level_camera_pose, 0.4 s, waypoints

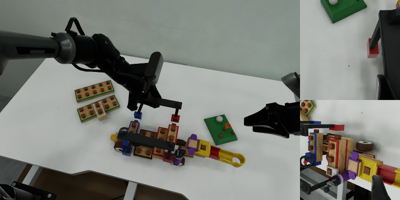R 262 417 219, -59 76 27, 78 63 -8, 36. L 17 443 308, 64 76 -14, -23 2 -97, 21. Camera 643, 0 82 57, 100 0 0
R565604305441576527578563492036 L504611327564576486477502403021

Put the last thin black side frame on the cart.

R565604305441576526578563492036 L504612327563576486477501403000
